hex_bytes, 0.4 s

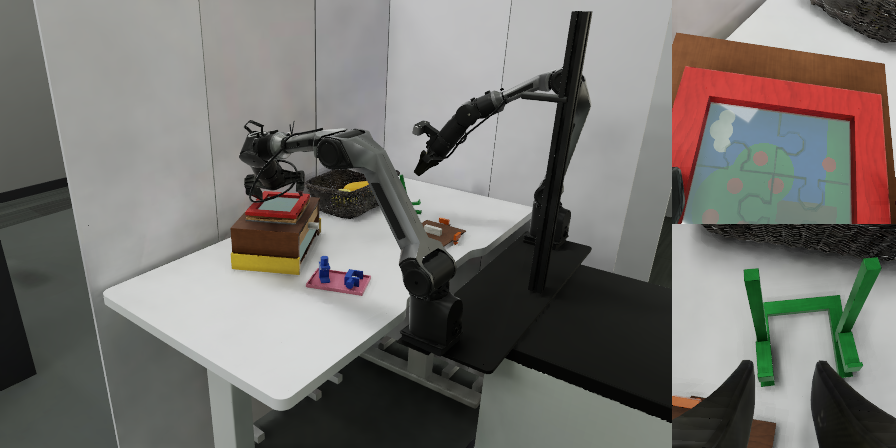R 247 473 1545, -50 82 28, 49 0 87, 28. L -139 473 1342, 17 70 70, 98 -14 -10, 99. Camera 636, 0 38 92, 100 -1 0

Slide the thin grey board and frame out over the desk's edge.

800800800800800800B858296F17F57B090E74200A
